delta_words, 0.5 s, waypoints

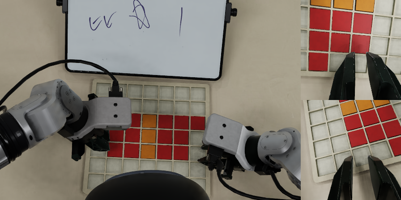R 109 838 254, -66 73 17, 27 2 96, 20. L -63 831 271, 41 91 -9, 4 -12 -99, 14. Camera 864, 2 92 39, 100 -2 0

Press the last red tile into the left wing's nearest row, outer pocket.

R right 50 up 53 away 9 tipaway 1 cw 5 tipleft 1 open 54 L left 31 up 19 near 1 tipaway 3 ccw 7 tipright 7 open 24
